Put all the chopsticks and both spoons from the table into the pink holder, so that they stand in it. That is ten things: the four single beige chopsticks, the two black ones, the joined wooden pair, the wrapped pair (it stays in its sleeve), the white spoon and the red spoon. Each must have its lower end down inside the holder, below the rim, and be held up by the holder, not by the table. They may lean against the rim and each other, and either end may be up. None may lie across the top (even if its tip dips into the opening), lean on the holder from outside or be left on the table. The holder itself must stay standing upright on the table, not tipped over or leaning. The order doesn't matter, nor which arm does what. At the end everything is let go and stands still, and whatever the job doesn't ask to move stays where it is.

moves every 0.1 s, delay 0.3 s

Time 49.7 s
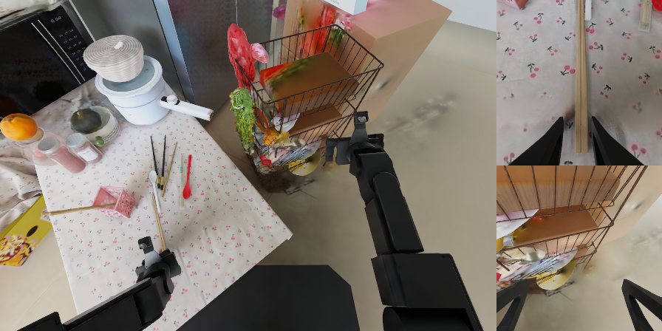C560 R573635347507556583599486501099e580609230 L434684275474576559592500540029e403594220

L500499502500500500471
L501499503501500500485
L500499502501500500489
L501489502500500500489
L501479502500500500489
L503463504500501498490
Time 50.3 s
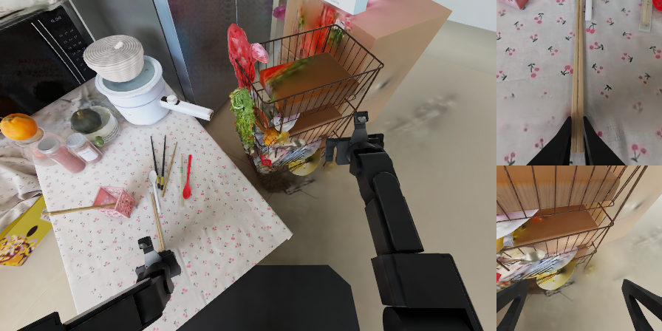C560 R573635347507556583599486501099e580609230 L434684275474576559592500540012e402594220

L500454502499501498490
L500444502496501496490
L505439502493501494490
L505433509493504492490
L504432514491505491490
